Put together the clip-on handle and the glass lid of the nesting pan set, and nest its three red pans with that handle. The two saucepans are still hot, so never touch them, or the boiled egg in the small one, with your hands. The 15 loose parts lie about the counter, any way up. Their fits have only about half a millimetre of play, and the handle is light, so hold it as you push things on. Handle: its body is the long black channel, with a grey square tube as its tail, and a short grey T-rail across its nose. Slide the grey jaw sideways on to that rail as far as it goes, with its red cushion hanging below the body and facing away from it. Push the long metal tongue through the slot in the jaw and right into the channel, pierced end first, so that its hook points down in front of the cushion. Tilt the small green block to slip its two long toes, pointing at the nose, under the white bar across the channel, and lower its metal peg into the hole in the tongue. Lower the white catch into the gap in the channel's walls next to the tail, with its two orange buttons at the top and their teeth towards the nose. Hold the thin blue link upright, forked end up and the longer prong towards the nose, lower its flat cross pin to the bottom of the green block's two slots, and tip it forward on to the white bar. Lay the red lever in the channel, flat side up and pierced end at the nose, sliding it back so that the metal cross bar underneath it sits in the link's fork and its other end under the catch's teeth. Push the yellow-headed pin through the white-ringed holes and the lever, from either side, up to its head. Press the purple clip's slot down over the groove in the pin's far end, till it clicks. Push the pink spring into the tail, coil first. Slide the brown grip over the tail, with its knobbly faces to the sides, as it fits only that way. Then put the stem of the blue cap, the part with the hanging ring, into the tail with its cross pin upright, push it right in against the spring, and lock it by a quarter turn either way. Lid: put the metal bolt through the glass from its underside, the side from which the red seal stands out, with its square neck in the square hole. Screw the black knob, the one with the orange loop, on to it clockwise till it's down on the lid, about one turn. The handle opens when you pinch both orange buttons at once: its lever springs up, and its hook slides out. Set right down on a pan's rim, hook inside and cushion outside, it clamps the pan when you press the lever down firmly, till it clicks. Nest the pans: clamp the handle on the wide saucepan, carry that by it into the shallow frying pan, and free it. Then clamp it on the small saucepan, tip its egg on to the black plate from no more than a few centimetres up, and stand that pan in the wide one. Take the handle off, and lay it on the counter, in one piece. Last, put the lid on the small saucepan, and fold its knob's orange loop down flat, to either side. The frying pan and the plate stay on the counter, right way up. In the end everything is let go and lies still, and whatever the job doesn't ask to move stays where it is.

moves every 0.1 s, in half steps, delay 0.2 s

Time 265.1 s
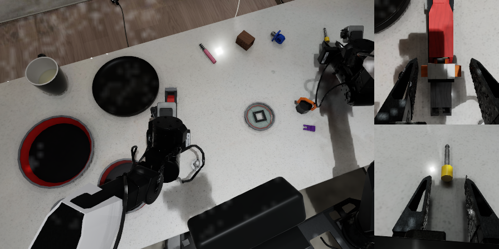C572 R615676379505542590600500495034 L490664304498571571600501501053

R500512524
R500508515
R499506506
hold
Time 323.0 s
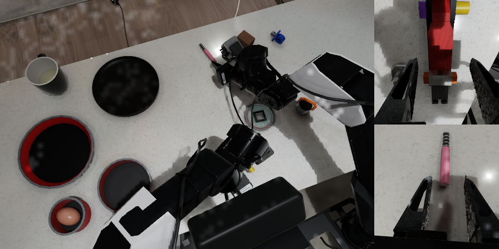C572 R523672361451551571583500556033 L529661272523596518557502418053

hold
hold
hold
hold
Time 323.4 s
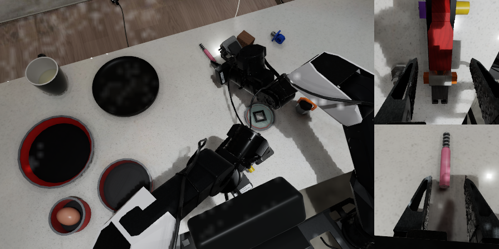C572 R523673361451551571582500557033 L529661272523596518557502418053

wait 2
R490510508501500503500
R477520518
R478526521
R483522519
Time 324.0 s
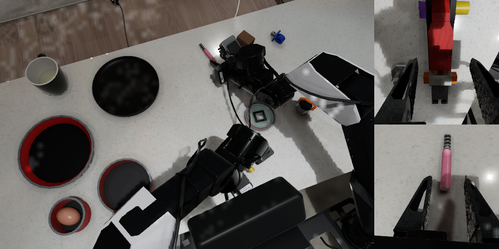C572 R521675363451550571582500557033 L529661272523596518557502418053

R488516517
R486512516
R493508510
R497504503
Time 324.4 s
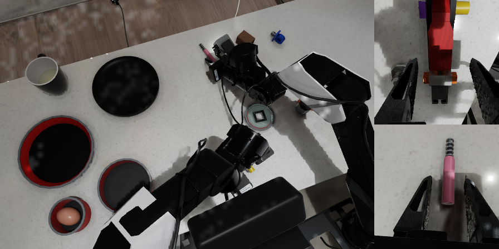C572 R519678366451550571582500557033 L529661272523596518557502418053

R500502500500500500467
R500502500500500500467
R500500500500500500481
R501502498500500500489
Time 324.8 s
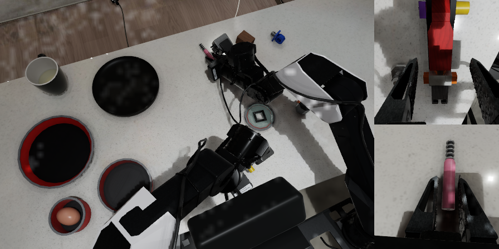C572 R518678367450550571582500557012 L529661272523596518557502418053

R501502498500500500489
R500502500500500500489
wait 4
R499484497
R495468496
R495458496
R496448500
R496462500
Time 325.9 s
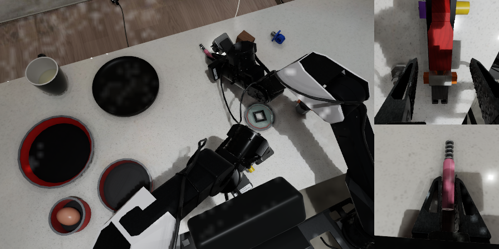C572 R519676366451551571582500557012 L529661272523596518557502418053

R494478499
R494490499
R495492498
R494492499
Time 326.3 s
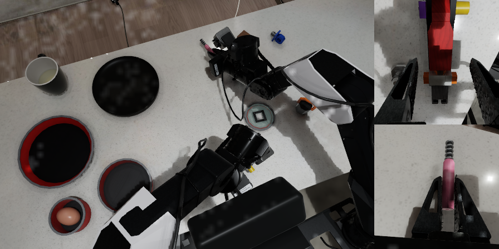C572 R519672367451550571582500557012 L529661272523596518557502418053

R495494498
R496496498
R498498499
hold
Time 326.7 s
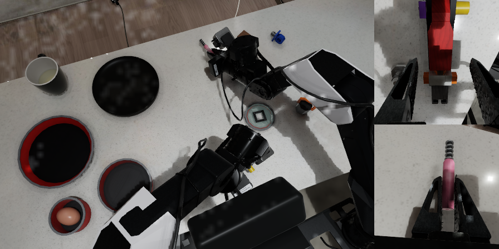C572 R518671366450550571582500557012 L529661272523596518557502418053

hold
L503520503
L506538507497500501500
L506550507
L506552507
L504536506
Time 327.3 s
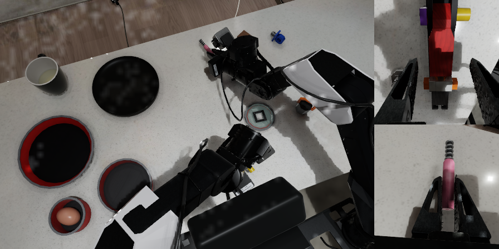C572 R518671366451550571582500557012 L531665273523595519557502418053

L503528503498500499500
L503526503
L501526503
L500522500
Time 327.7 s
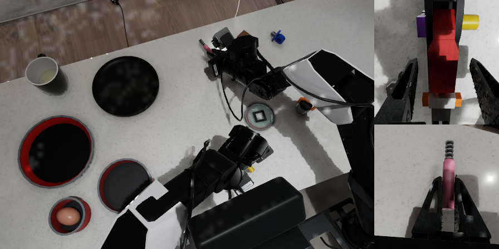C572 R518671366451550571582500557012 L532670274524595519558502418053

L500520500
L502520501
L502522501
L500518500
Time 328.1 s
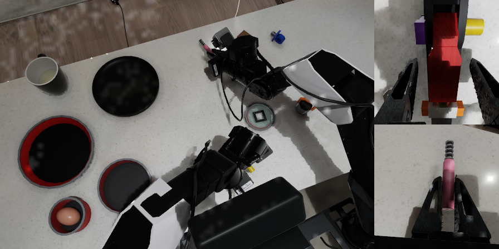C572 R518671366451550571582500557012 L533672275524595519558502418053

L500514500
L498510499
L498508499
L497506501498500499460
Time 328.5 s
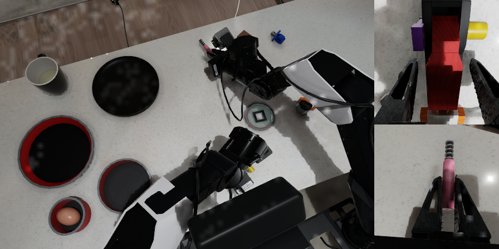C572 R518671366451550571582500557012 L533674275523595519558502418053

L497506501498500499460
L497506501498500499460
L498504499497500501467
L498504499497500501467
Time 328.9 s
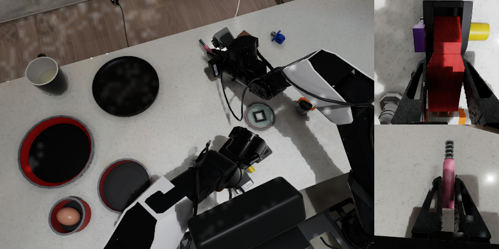C572 R518671366451550571582500557012 L533674275524595518558501418034

L496506498497500501467
L496506498
L498504499
L498504499
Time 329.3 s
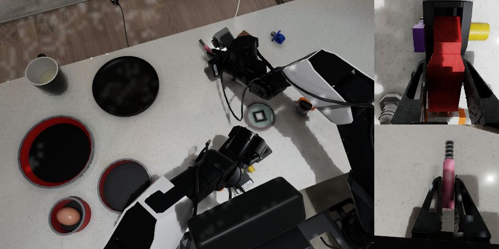C572 R518671366451550571582500557012 L533674275525595518557500418034

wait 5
L500486500
L502468501502500501490
L488454503500490500490
L475444506498478499490
L466434511499470497490
L461424518502464495490
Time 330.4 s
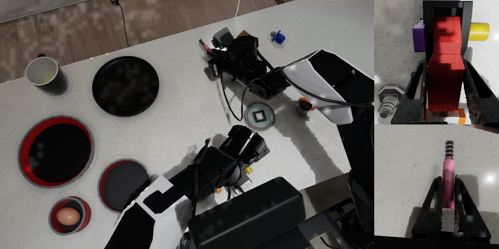C572 R518671366451550571582500557012 L530673273520597513562498422034

L458426516502462495490
L459430514502462496490
L457438513502462496490
L459440512502464496490
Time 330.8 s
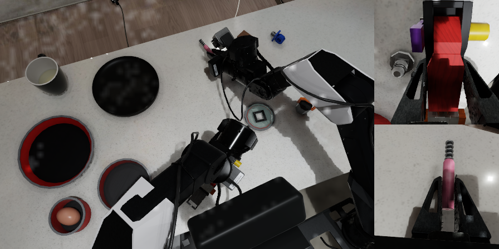C572 R518671366451550571582500557012 L521664275515598514581496441034

L458444512503464497490
L458446512503464497490
L456450511503462497490
L456454511503462497490
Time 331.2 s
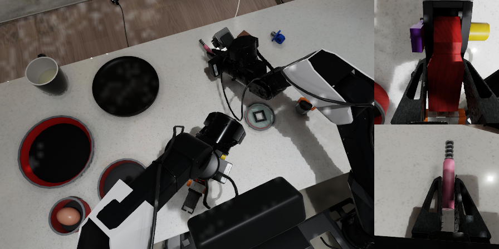C572 R518671366451550571582500557012 L512659276510598514593496464034

L455456513503462497490
L456458511503462497490
L453460512503462497490
L454462510503464497490
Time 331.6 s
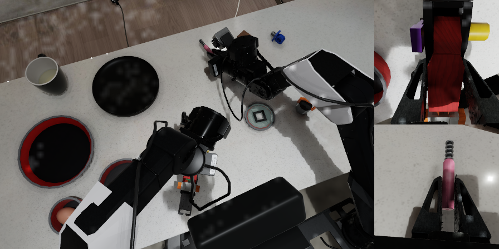C572 R518671366451550571582500557012 L502655276504599514600497491034

R495496472498494505490 L460464511505468498490
R489492440494490508490 L467468509507472499490
R487490422491486509490 L472468509507474499490
R484488418491484509490 L471470507505474498490
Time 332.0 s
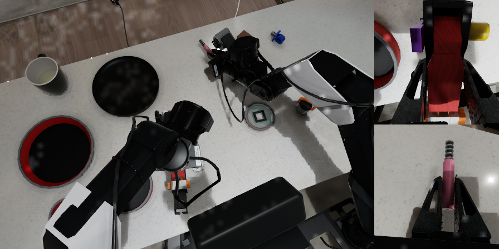C572 R518671362448550569581503559012 L494653277500599513599499514034

R487486422491484509490 L468472508505474498490
R488486424491486509490 L470470508507476499490
R488486424491486509490 L470470508507476499490
R487488422491484509490 L470472508507474499490
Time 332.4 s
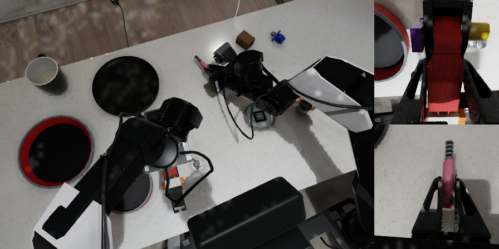C572 R515669347438550561574511566012 L488652278496599511595500531034

R487488422490484507490 L470474508507474499490
R487488422490486507490 L468474508507474499490
R487484422491486509490 L468476508507474499490
R486486424491486509490 L468476508507476499490
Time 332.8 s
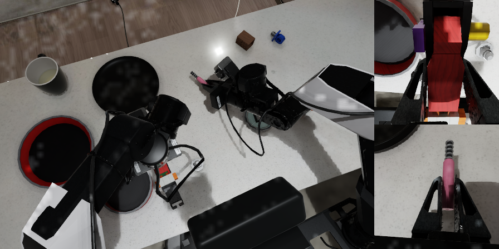C572 R512667333431550552567518572012 L482652278493599510588502548034

R489488423490484507490 L470478508507476499490
R487488422490484507490 L469480506507474499490
R488486424490486507490 L469482506506474501490
R487486422490484507490 L469482506508474501490
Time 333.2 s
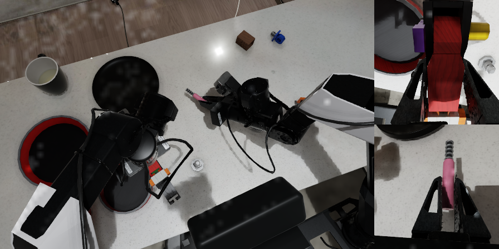C572 R510664319424549542559526577012 L475652279490599508578503563034

R488488420490484507490 L469486506508476501490
R487488422490484507490 L470486508509476500490
R487488422490484507490 L468488508509474500490
R488488420490484507490 L468488508508474501490
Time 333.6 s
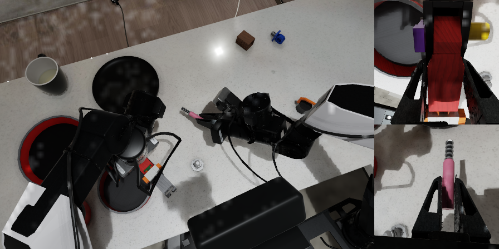C572 R507662304418548532550533580012 L469653279487599507566504575034

R489488423489484506490 L468488508508476501490
R489488423489484506490 L471494507508476501490
R489486423490484507490 L469498506508474501490
R489488423491486505490 L469498506508476501490
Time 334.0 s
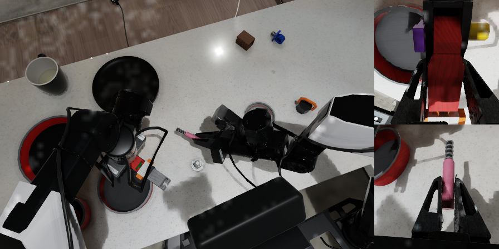C572 R505660290414547520541540582012 L463655280484599506551504586034

R491492428491486505490 L471496507508478501490
R490492439492488503490 L477494507508480501490
R494496451493490501490 L481492507508484501490
R495496458495492502490 L488492508508488501490
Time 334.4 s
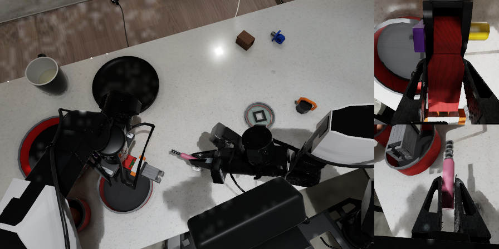C572 R502657275411544509531546583012 L456658280481598503535504593034

R497498468496494500490 L490492508506490501490
R497500472496494500490 L492490507506492501490
R498500484 L496490505506496501490
R496500489 L501484507507500499490
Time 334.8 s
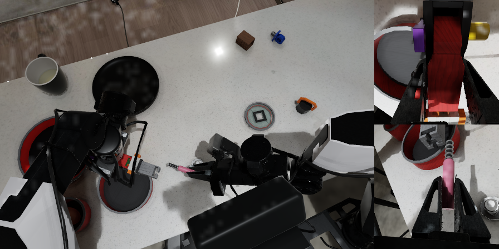C572 R501656270410544504528548583012 L454660280480598502529504596034

R492500488497498501490 L502482505507500499490
R489500486 L504480506507500499490
R488500488497496501490 L504480506507500499490
R487500490 L504480506507500499490
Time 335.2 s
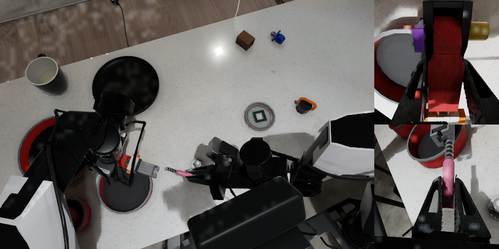C572 R501656268410544503527549583012 L454660280480598502529504596034

R492500494 L502484505
R495502496 L503490503
L503496503
L503498503
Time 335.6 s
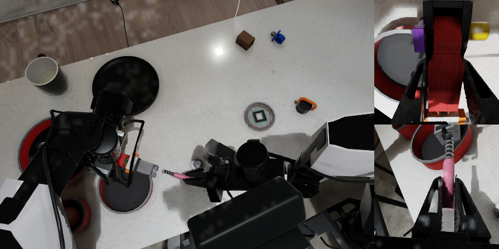C572 R499656267410543502525550583012 L453658280480598504528502596034

hold
hold
hold
hold
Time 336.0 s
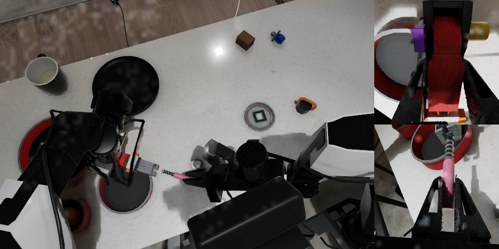C572 R499656267410543502526550583012 L454658280480598504529501596034

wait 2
R496502500
R489504500
R489504500
R489504500497498501490
R487504499
R489504500
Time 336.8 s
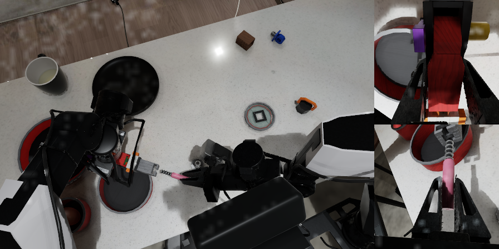C572 R497657267410543501525551583012 L454658280480598504529501596034

R496504500
hold
hold
hold
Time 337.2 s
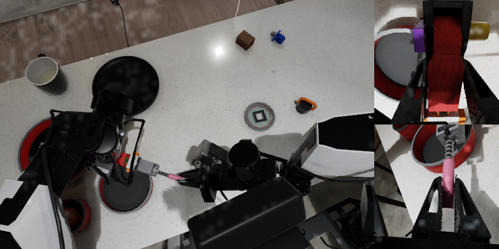C572 R496657267410543500525551582012 L454658280480598505529501596034

hold
R502498505502500501490
R503498508504502502490
R504498506
R502500505
R503502503
R503502503
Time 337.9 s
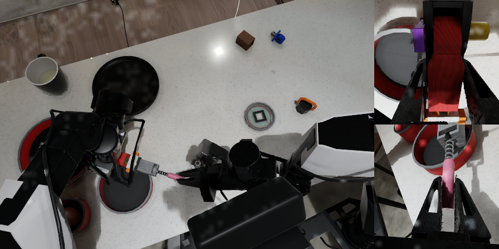C572 R496656267409541501524551583012 L454658280480598505529501596034

R503502503
R503502503
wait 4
R497498501
R497496501
R497496501
hold
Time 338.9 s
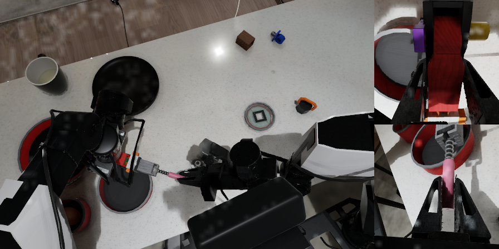C572 R496657267409542501524551583012 L454658280480598504529501596034

hold
hold
hold
hold
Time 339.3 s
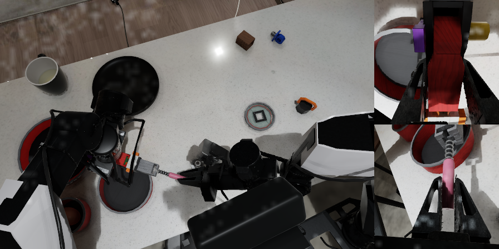C572 R496657267409542501524551583012 L454658280480598504529501596034

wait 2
R498498499
R496498498
R495500498
R494504499498498499490
R494504499
R493502501
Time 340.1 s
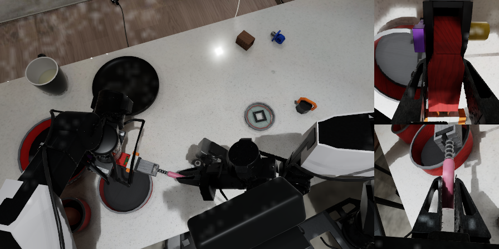C572 R495657268409542502525550583012 L454658280480598505529501596034

R490502502
R486502502
R490504502
R489504504
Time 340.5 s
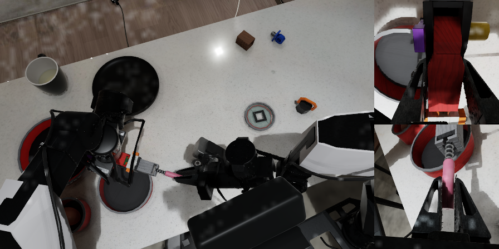C572 R493656268409542501525550583012 L454658280480598505528501596034

R488504503
R488502503
R488502503
R487504505
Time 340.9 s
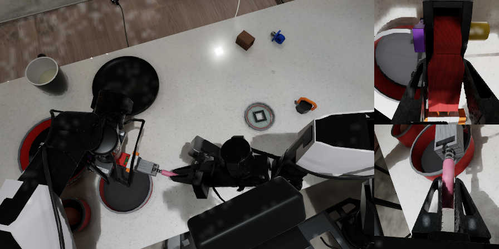C572 R491656269409542501525551583012 L454658280480598505528501596034

R488502503
R488502503
R486502502
R488504503
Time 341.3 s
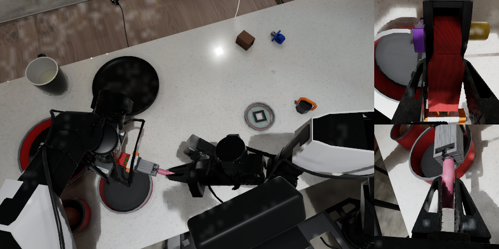C572 R489656270409542501525551583012 L454658280480598505528501596034

R488504503
R485502504
R487502505
R487502505
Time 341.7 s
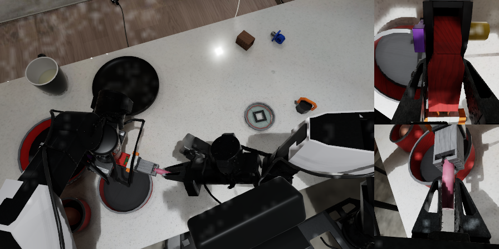C572 R486657270409542501525551583012 L454658280480598505528501596034

R487502505
R488500503
R493502501
hold
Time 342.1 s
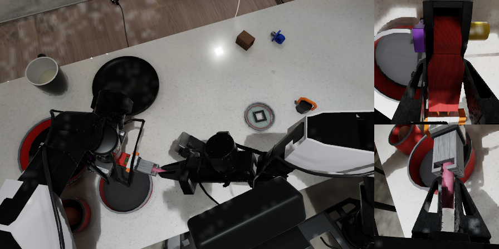C572 R484657271410543501525551583012 L454658280480598505528501596034

hold
hold
R500502500500500500514
R500500500500500500512
R500500500500500500509
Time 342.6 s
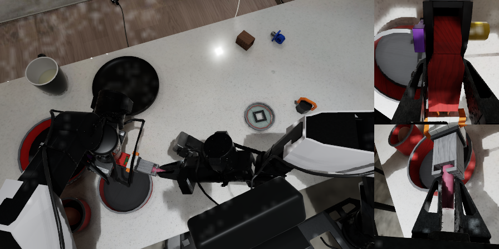C572 R484657271410543501525551583014 L454658280480598505528501596034

hold
R516492498
R531486499
R539480500
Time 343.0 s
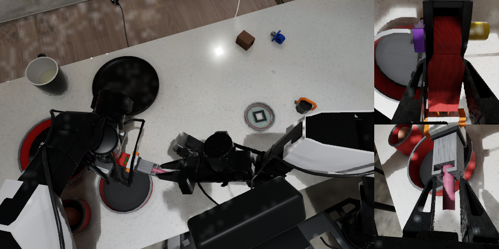C572 R485656271410543501525551583023 L454658280480598505528501596034

R541478501
R543486493
R541494488
R529502489
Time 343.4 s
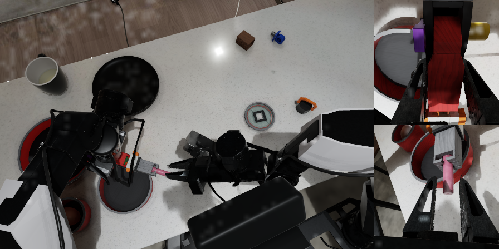C572 R492653270409542501525551583023 L454658280480598505528501596034

R518510489500500500478
R513514486500500500478
R510518487499500497490
R500516489
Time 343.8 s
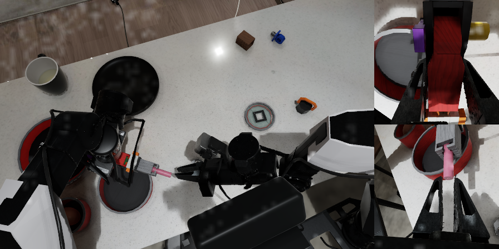C572 R495654269409541502524551583000 L454658280480598505528501596034

R492510494
R487506494
R485506495
R486506496
